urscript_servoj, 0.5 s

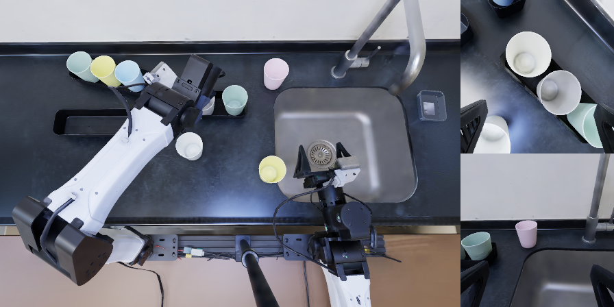R joints 5 0 0 -3 -1 4, 248 -224 168, 99 11 -9, 10 -99 -7, 94. L joints -30 95 82 -53 -27 -68, 375 118 179, 52 20 -83, 63 -74 22, 94. Camera 91 -3 763, 24 0 -97, 0 -100 -1
servoj([0.0935, 0.0062, 0.0013, -0.0551, -0.0232, 0.0741]) # right
rq_move(0) # right
servoj([-0.5266, 1.6559, 1.4373, -0.9276, -0.4646, -1.1874]) # left
rq_move(0) # left

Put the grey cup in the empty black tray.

servoj([-0.4807, 2.0374, 1.9711, -1.3195, -0.3248, -1.3879]) # left
